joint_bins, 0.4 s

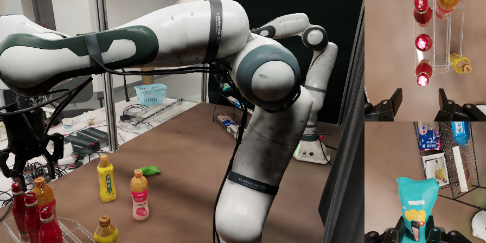R joints 15 -9 -5 -114 -5 96 64, 465 -458 366, -14 -8 -99, -80 -58 16, 37. L joints 14 -16 17 -114 5 99 38, 397 793 413, -2 0 -100, -15 -99 0, 60. Camera -169 1082 762, 49 -80 -35, -85 -53 0

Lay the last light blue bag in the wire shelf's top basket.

122 120 121 147 118 97 97 106 128 128 128 128 128 128 128 174
